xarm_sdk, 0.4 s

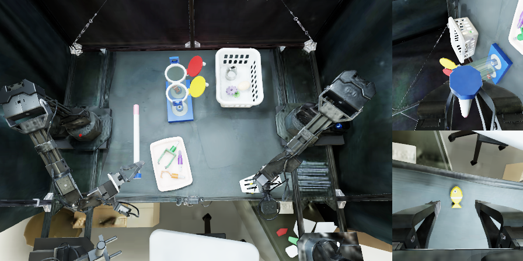R -271 -241 55, -18 1 -98, -15 99 3, 53. L -197 175 239, 53 -79 -30, 2 36 -93, 14. Camera -320 -10 1021, 29 0 -96, -1 -100 0
right.set_servo_cartesian([-270.6, -241.2, 54.8, 178.1, -10.2, -171.1])
right.set_gripper_position(744)
left.set_servo_cartesian([-197.3, 175.5, 239.0, -107.7, 11.9, -149.8])
left.set_gripper_position(196)

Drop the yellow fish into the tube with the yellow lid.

right.set_servo_cartesian([-272.8, -246.3, 25.0, 179.1, -9.7, -171.2])
right.set_gripper_position(764)
left.set_servo_cartesian([-197.3, 175.6, 238.7, -107.7, 11.9, -149.7])
left.set_gripper_position(0)
